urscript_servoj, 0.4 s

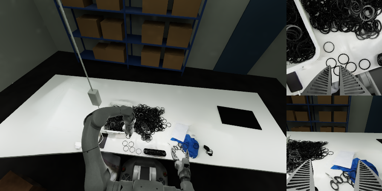R joints -143 4 8 -165 4 -24 6, 355 -262 228, 93 -1 -37, -1 -100 1, 119. L joints -54 24 148 -94 -155 50 26, 468 195 148, 0 7 -100, -37 -92 -7, 21. Camera -51 35 1280, 68 5 -73, 10 -99 3
servoj([-2.5009, 0.0718, 0.1440, -2.8860, 0.0771, -0.4146, 0.0981]) # right
rq_move(3) # right
servoj([-0.9480, 0.4200, 2.5807, -1.6323, -2.7090, 0.8802, 0.4507]) # left
rq_move(210) # left

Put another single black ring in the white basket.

servoj([-0.8554, 0.4246, 2.5689, -1.7197, -2.7765, 0.6801, 0.5314]) # left
rq_move(209) # left
